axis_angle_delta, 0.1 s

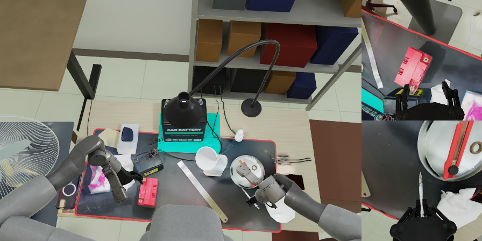R 266 -270 46, 4 3 -100, 64 -77 0, 5. L 268 227 133, -22 -38 -90, -46 85 -24, 70. Camera 29 24 1251, 44 3 -90, 7 -100 1

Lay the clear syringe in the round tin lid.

right position: 1.0 0.5 0.0; rotation: 0.06 0.07 -1.00 3.2; gripper: 0.0
left position: 0.0 0.0 0.0; rotation: -0.62 -0.23 0.76 0.1; gripper: 7.1
